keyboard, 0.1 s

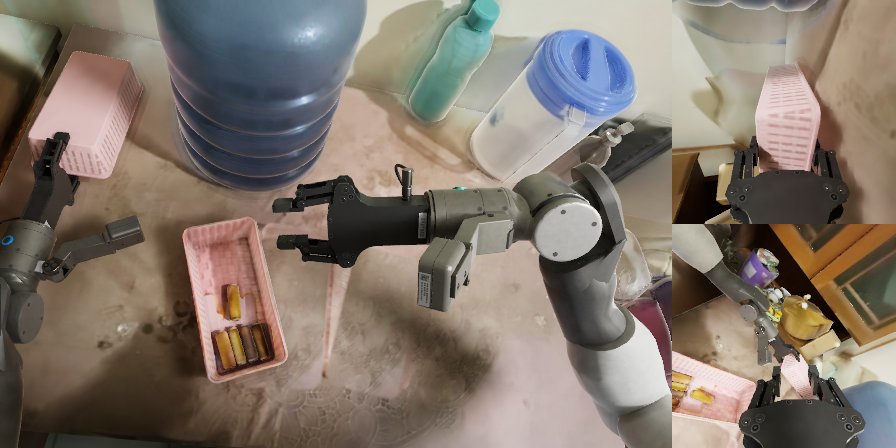R 34 402 177, -97 25 -1, -20 -74 64, 33. L -282 639 367, 2 18 98, 0 98 -18, 59. Camera 706, 19 89 41, 98 -21 0

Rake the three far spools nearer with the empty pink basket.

L> s6 x41
